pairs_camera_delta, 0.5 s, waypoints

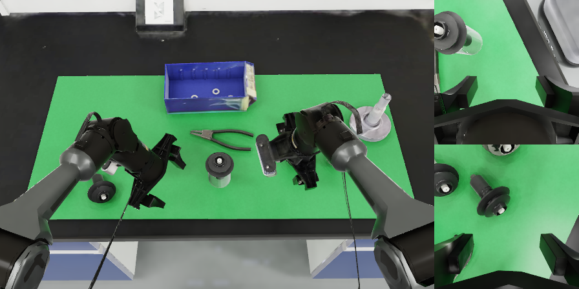R 167 34 841, -2 33 94, 22 92 -31, 81. L -104 84 818, 37 46 81, -43 86 -29, 82. Camera 849, -1 -50 -87

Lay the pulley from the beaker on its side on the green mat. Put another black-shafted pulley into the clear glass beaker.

R: position x=-104 y=-6 z=-30 rotation rx=-8.0 ry=-19.8 rz=+28.6 grip=+1 | L: position x=-93 y=+1 z=+2 rotation rx=+16.6 ry=-11.7 rz=+34.5 grip=+1
